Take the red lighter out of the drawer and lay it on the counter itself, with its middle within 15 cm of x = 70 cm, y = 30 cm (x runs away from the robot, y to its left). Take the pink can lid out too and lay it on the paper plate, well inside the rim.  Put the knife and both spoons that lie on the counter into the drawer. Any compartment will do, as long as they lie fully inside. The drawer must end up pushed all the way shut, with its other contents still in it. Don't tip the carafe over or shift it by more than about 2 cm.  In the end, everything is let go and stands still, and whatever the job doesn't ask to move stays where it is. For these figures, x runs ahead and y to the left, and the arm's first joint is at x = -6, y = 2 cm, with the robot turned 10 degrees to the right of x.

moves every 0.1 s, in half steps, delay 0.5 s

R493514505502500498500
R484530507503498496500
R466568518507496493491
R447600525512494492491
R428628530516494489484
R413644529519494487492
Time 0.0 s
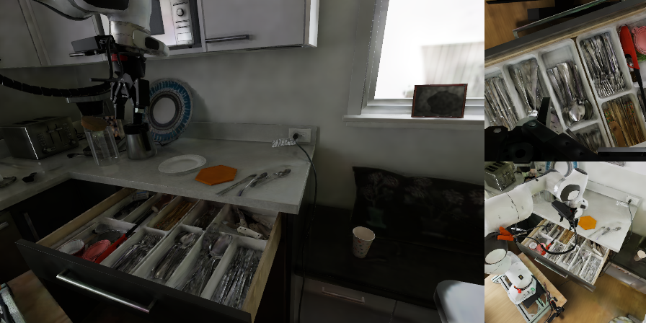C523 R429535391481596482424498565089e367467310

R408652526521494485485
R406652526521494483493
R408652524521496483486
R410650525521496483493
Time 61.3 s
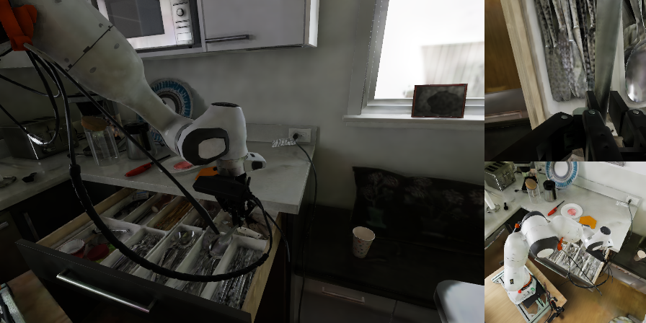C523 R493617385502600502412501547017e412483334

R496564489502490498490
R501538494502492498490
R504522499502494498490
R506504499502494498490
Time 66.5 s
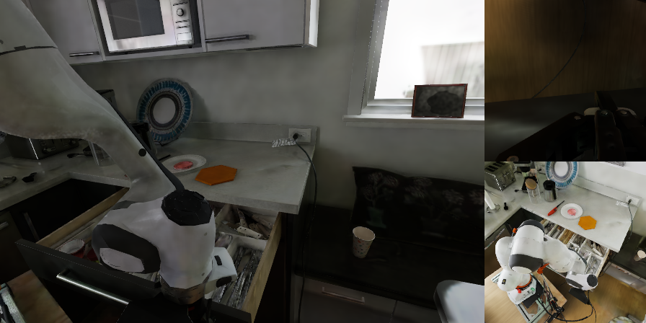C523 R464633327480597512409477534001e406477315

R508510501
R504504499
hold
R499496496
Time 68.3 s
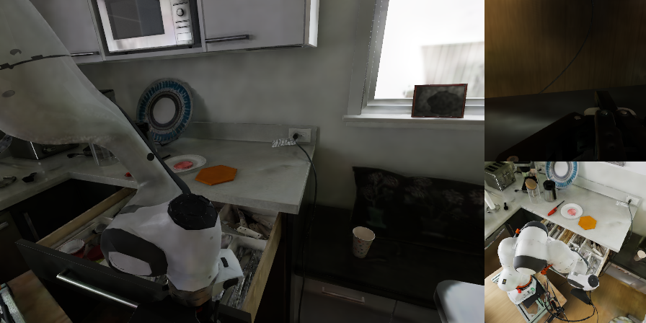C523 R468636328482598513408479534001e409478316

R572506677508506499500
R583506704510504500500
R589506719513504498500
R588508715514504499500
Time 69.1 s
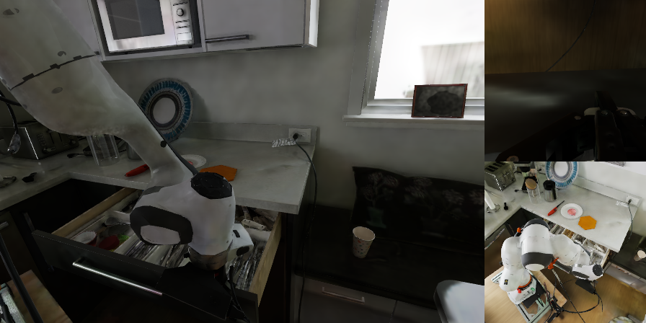C523 R476634351484598514407480532000e413481322

R582512691545504486500
R585512696550504483500
R586512698552504483500
R588512701552504483500
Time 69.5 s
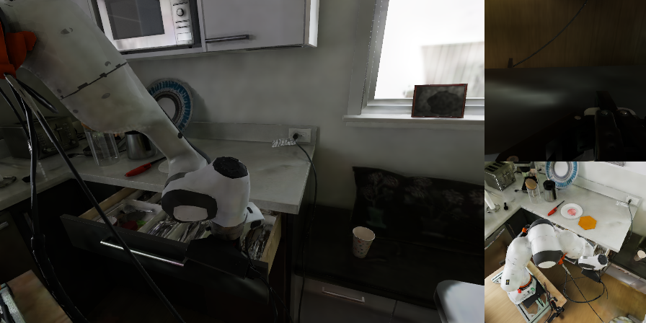C523 R485635373487597522407480531000e419487326

R588510701554502483500
R585508692550504484500
R581506681547504488500e580628496
R572504655538504491500
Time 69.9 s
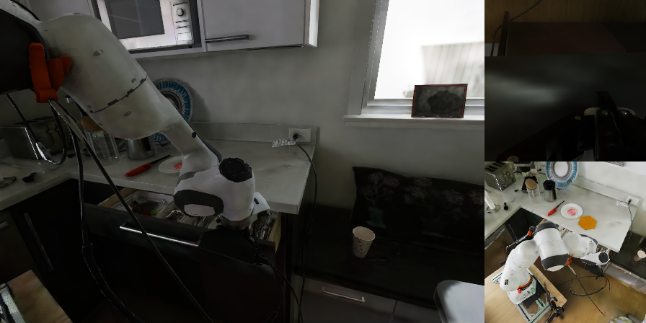C523 R492635392494592539406482528000e426494326

R565502634532504493500
R557498612523506496500
R550496594517506497500
R546496583513506498500
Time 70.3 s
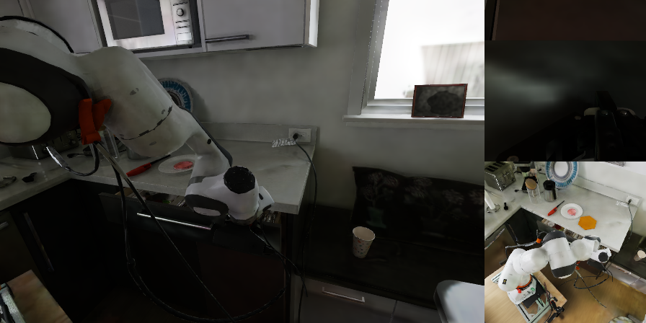C523 R499636410499585553404484524000e435503324

R543494579511504498500
R539494568509506497500
R534492557508506499500
R530492548508506501500
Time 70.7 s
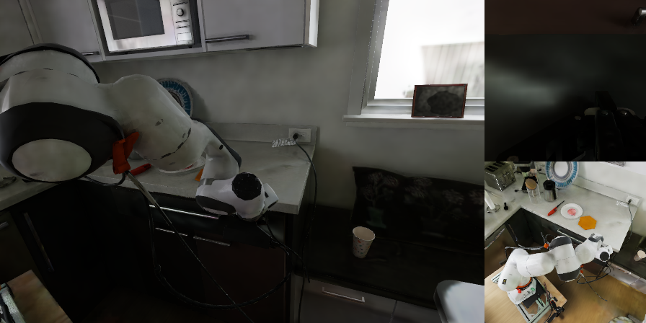C523 R504638424501578563404484522000e440513326

R529492544508506501500
R529492544508506501500
R527492543508506501500
R527492543508506501500
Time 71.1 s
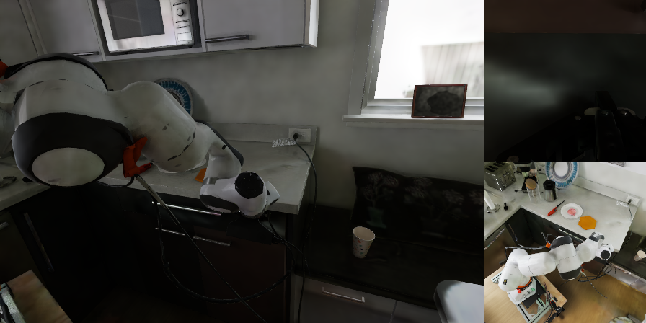C523 R506638429502577563403485521000e441516328

R527490543508506501500
R527490543508506501500
R527490543508506501500
R527490543508506501500
R527490543508506501500
R527490543508506501500
R500500500500500500500
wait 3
R494494487500500500515
R489490472500500500515
R477476437500500500540
R464464406500500500540
R457454391500500500540
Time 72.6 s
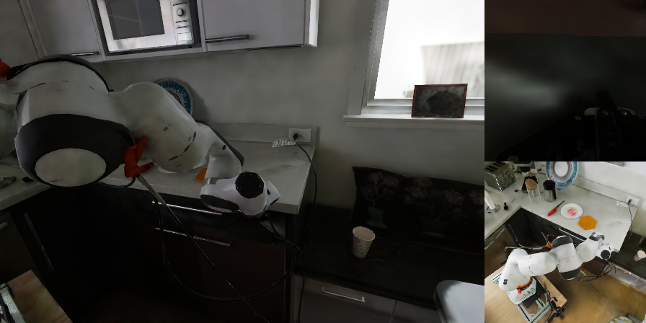C523 R506638429502577563403485521000e441516328

R453452386500500500540
R457458409498500500540
R462466430498500500540
R471476460498500500540
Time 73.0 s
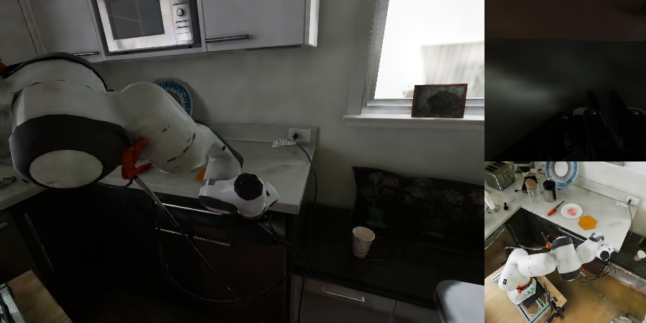C523 R505637424502577564403485521022e441514324

R479482480498500500531
R487486492498500500523
R493488495498500500514
R495488495500500500505
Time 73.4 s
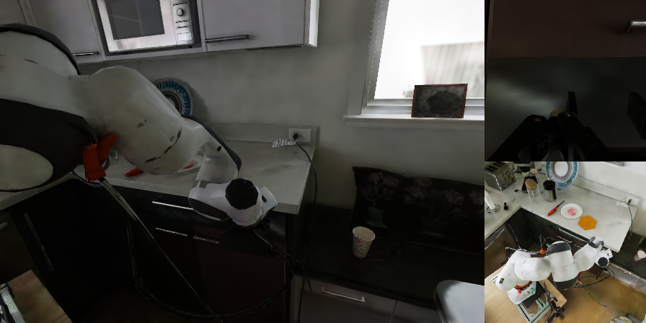C523 R501633410502577564403485521057e439508314

R497488495
R497490495
R497492495
R499494496
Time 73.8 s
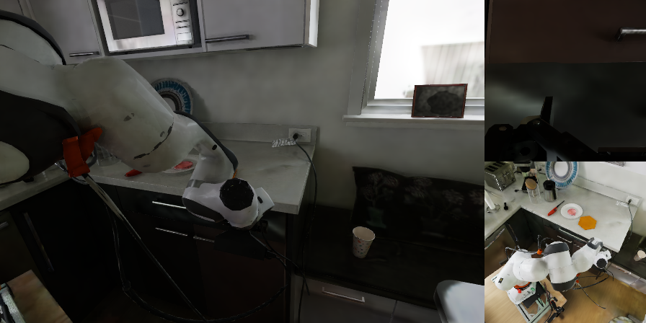C523 R499632409502577564403485521089e437505311

hold
hold
hold
hold
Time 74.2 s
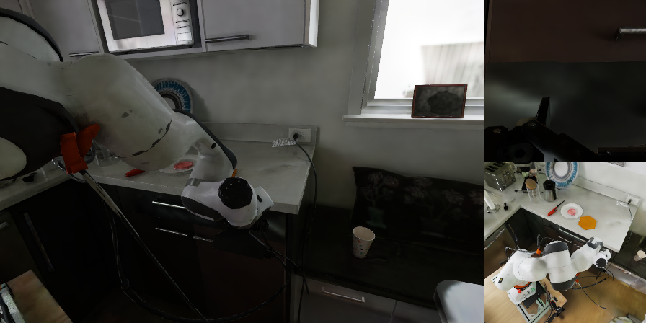C523 R498631408502577564403485521089e436504311

R499502504
R499500504
hold
hold
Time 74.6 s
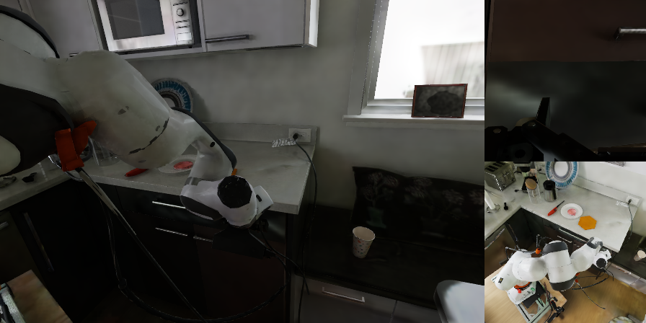C523 R498630407502577563403486521089e436503311

hold
hold
hold
hold
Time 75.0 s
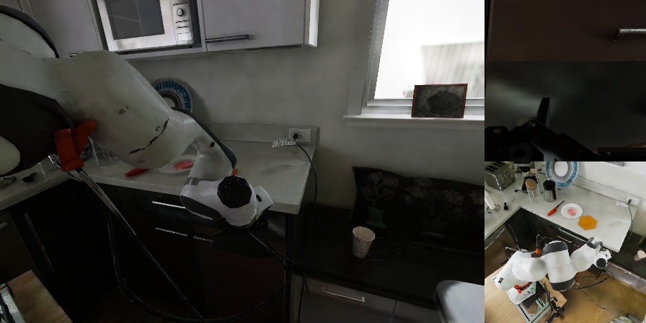C523 R498630408502577563403485521089e436503311

hold
hold
hold
hold
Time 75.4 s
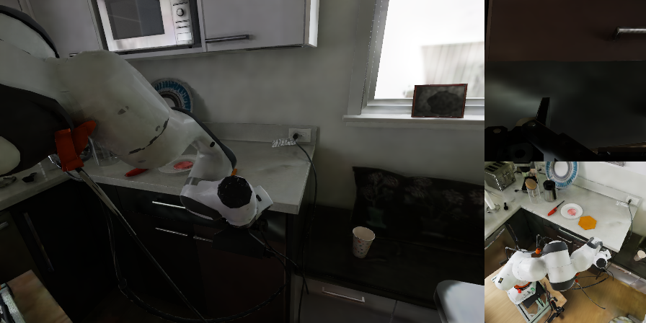C523 R498630408502577564403485521089e436503311

hold
hold
hold
hold
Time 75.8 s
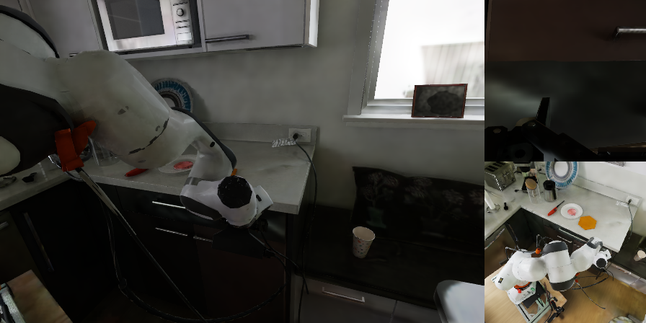C523 R498630408502577564403485521089e436503311

done
